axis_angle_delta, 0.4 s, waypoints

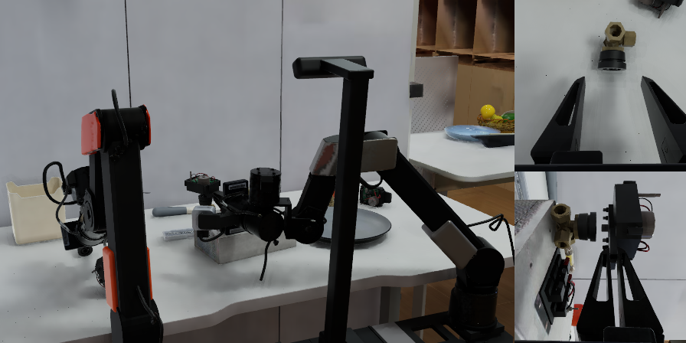R 299 97 130, 98 19 3, -3 1 100, 6. L 357 359 50, 85 2 -53, 5 -100 5, 48. Camera -902 494 528, 89 -36 -26, -38 -93 0

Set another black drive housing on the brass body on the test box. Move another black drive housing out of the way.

right position: 0.0 0.0 0.1; rotation: 0.88 0.25 0.40 0.2; gripper: 0.0
left position: -0.5 -0.2 -1.0; rotation: 0.70 -0.37 -0.61 2.4; gripper: 4.7
